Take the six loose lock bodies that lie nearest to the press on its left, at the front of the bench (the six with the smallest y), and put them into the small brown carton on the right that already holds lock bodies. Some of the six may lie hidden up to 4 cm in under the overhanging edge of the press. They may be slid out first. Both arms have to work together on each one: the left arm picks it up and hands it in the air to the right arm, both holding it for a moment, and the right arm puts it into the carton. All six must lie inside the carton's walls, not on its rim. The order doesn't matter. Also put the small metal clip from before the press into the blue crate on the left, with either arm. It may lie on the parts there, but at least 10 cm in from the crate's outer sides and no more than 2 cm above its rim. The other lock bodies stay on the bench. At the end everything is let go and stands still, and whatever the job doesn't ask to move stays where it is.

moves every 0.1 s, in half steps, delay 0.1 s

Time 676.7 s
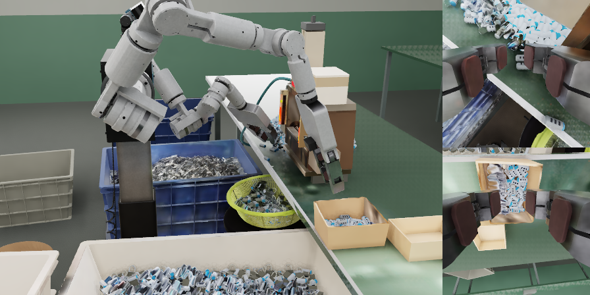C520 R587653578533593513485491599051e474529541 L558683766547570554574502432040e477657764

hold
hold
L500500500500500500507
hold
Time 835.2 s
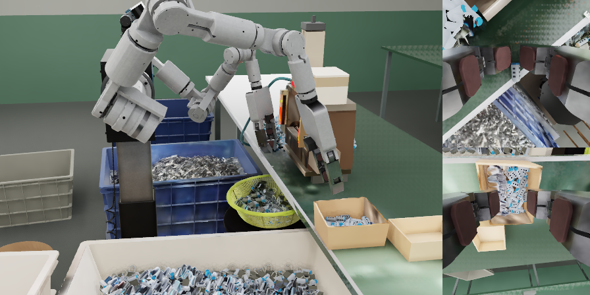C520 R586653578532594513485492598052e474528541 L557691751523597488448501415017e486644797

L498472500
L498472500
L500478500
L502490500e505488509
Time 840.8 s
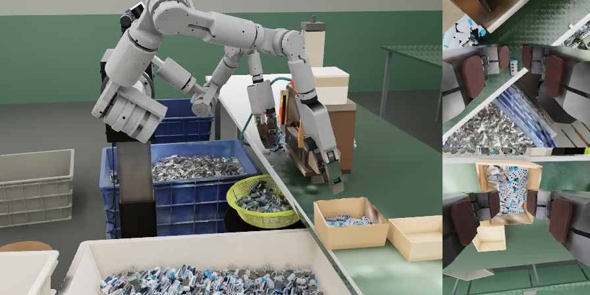C520 R586653578532594513485492598052e474528541 L558685749522597487448500415033e489638798

L500500500500500500507
hold
hold
L500500500500500500505
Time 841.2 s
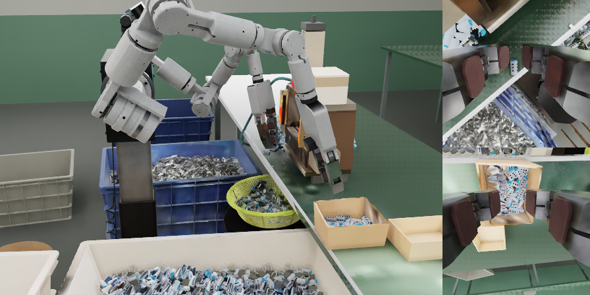C520 R586653578532594513485492598052e474528541 L558685749522597487448500415034e489638798

L500500500500500500505
hold
hold
hold
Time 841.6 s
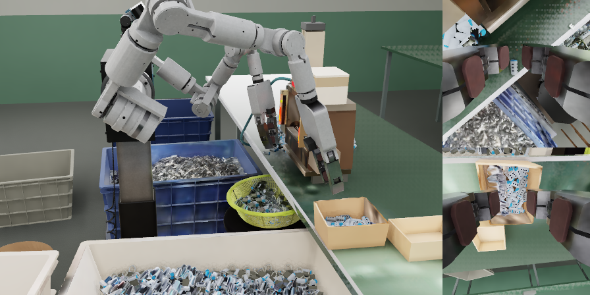C520 R586653578532594513485492598053e474528541 L558685749522597487448500415034e489638798

L500500500500500500505
hold
hold
L500500500500500500505
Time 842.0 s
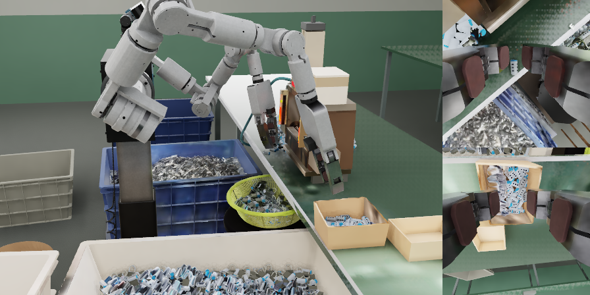C520 R586653578532594513485492598052e474528541 L558685749522597487448500415034e489638798

L500500500500500500505
hold
hold
L500500500500500500507
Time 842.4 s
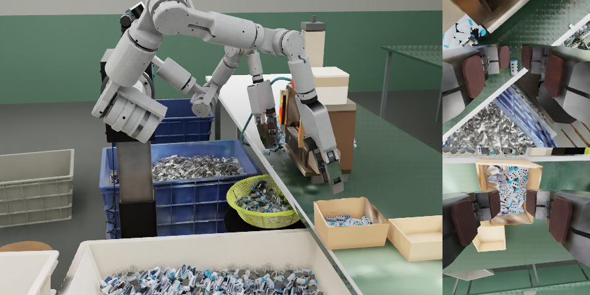C520 R586653578532594513485492598051e474528541 L558685749522597487448500415035e489638798

hold
hold
hold
L500500500500500500507
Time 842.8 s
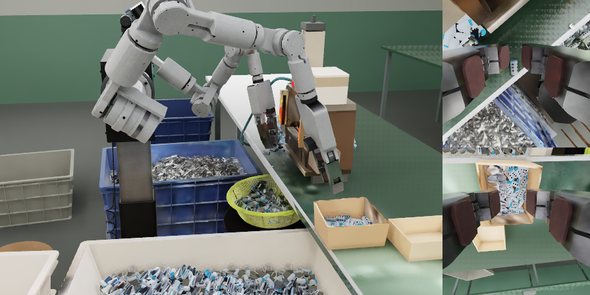C520 R586653578532594513485492598052e474528541 L558685749522597487448500415035e489638798

hold
hold
hold
L500500500500500500508
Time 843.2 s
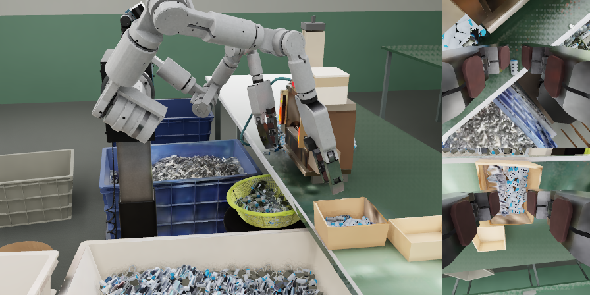C520 R586653578532594513485492598052e474528541 L558685749522597487448500415036e489638798

hold
hold
hold
L500500500500500500508
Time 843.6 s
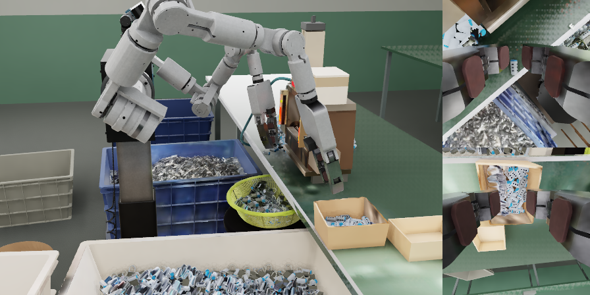C520 R586653578532594513485492598051e474528541 L558685749522597487448500415036e489638798

hold
hold
hold
L500500500500500500507
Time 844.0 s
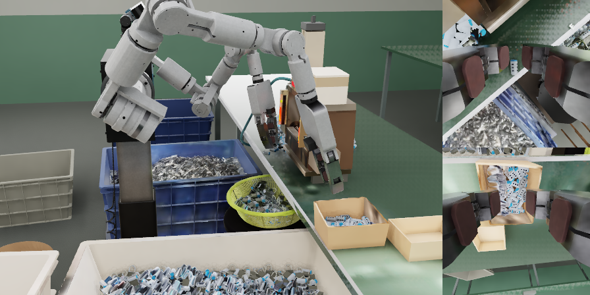C520 R586653578532594513485492598052e474528541 L558685749522597487448500415036e489638798

hold
hold
hold
L500500500500500500507
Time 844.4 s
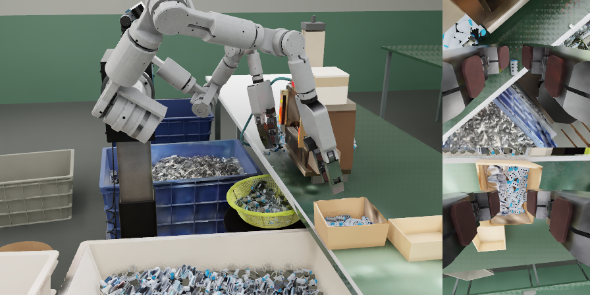C520 R586653578532594513485492598053e474528541 L558685749522597487448500415037e489638798

hold
hold
L500500500500500500505
L500500500500500500506
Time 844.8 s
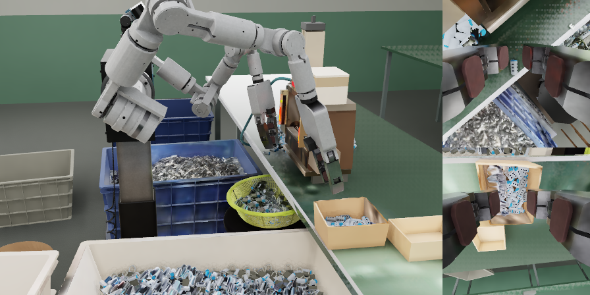C520 R586653578532594513485492598052e474528541 L558685749522597487448500415037e489638798

hold
hold
L500500500500500500508
hold
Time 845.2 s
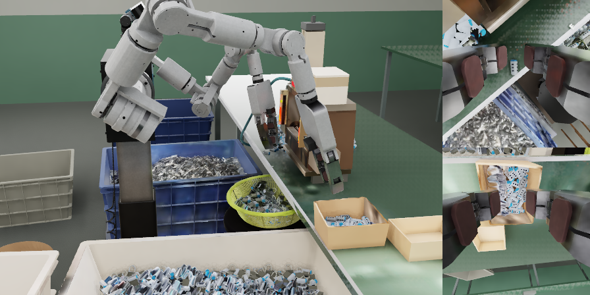C520 R586653578532594513485492598051e474528541 L558685749522597487448500415040e489638798

hold
hold
L500500500500500500507
hold
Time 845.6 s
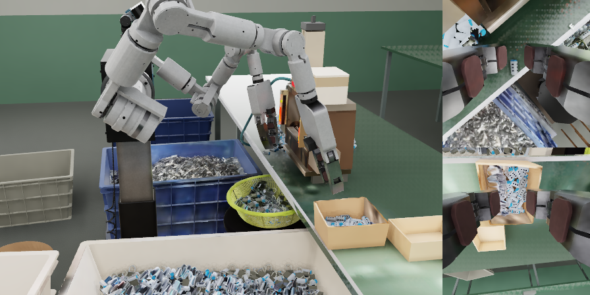C520 R586653578532594513485492598053e474528541 L558685749522597487448500415040e489638798

hold
hold
L500500500500500500508
hold
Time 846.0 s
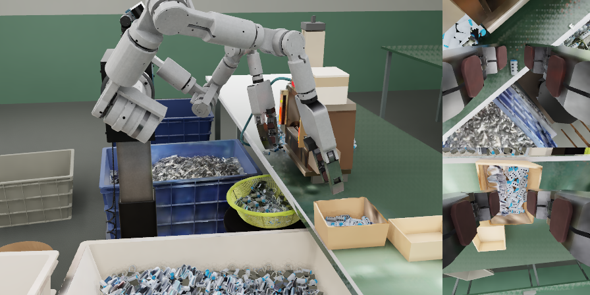C520 R586653578532594513485492598052e474528541 L558685749522597487448500415040e489638798

hold
L500500500500500500505
L500500500500500500505
hold
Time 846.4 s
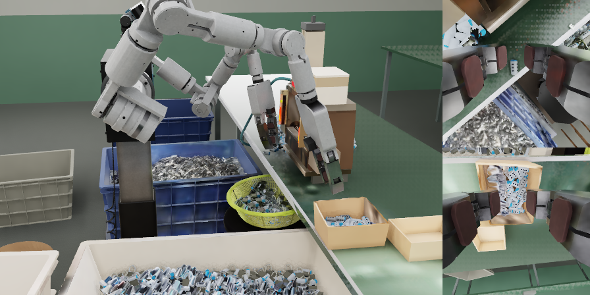C520 R586653578532594513485492598051e474528541 L558685749522597487448500415039e489638797

hold
L500502500500498500507e498510488
L495506503500496498500e490530458
L487512506500494500500e483544437
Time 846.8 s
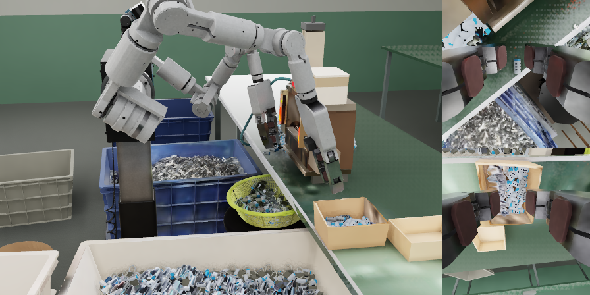C520 R586653578532594513485492598052e474528541 L559685751523597489450502414038e489639796

L483516506500492502500e484536445
L488508496498496502507e492516475
L495504495
hold
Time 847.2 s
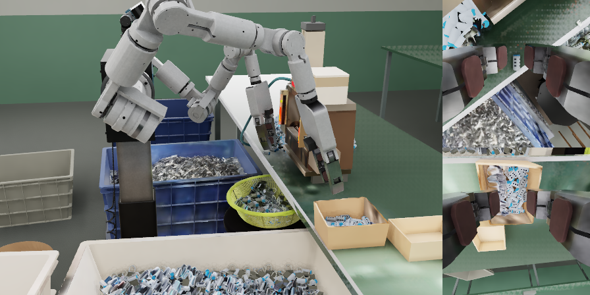C520 R586653578532594513485492598053e474528541 L557686752523597489453501412036e487644788

hold
L500500502500500500508
hold
hold
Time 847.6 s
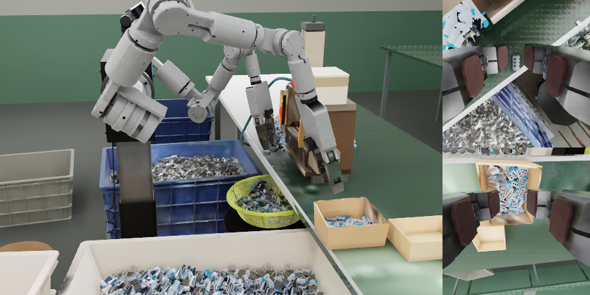C520 R586653578532594513485492598052e474528541 L557687752523597489452501412034e487644788

L500500500500500500508
hold
hold
hold
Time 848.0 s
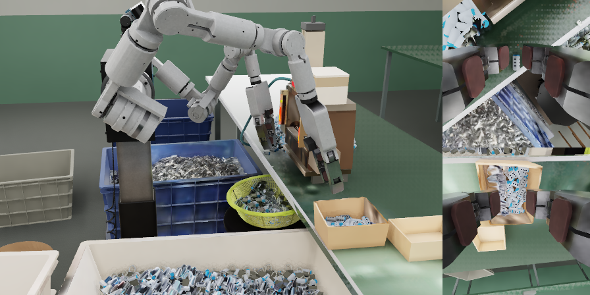C520 R586653578532594513485492598051e474528541 L557687752523597489453501412032e487644788

L500500500500500500508
hold
hold
L500500500500500500509
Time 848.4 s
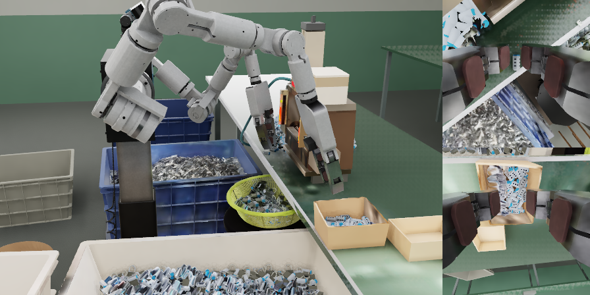C520 R586653578532594513485492598053e474528541 L557687752523597489453501412035e487644788

hold
hold
hold
L500500500500500500507
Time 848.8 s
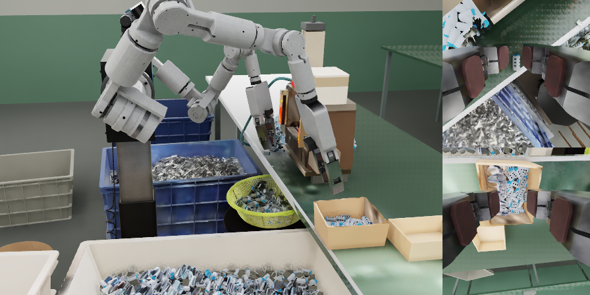C520 R586653578532594513485492598052e474528541 L557687752523597489453501412037e487644788

hold
hold
L500500500500500500505
hold
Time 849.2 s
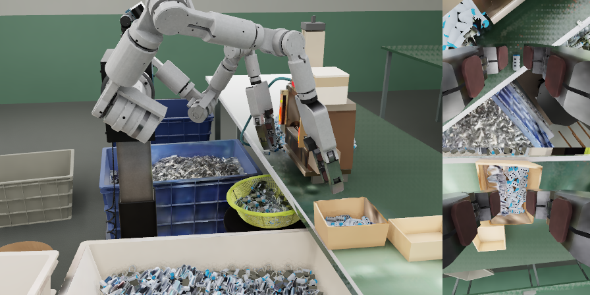C520 R586653578532594513485492598051e474528541 L557687752523597489453501412039e487644788

hold
hold
L500500500500500500505
hold
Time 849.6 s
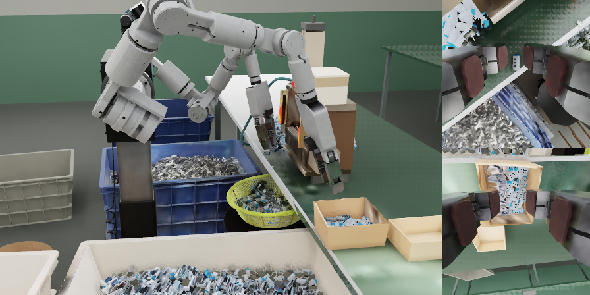C520 R586653578532594513485492598052e474528541 L557687752523597489453501412039e487644788

hold
hold
L500500500500500500507
hold
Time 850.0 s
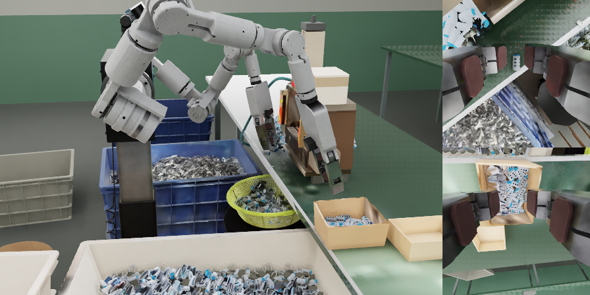C520 R586653578532594513485492598053e474528541 L557687752523597489453501412040e487644788

hold
hold
L500500500500500500509
hold
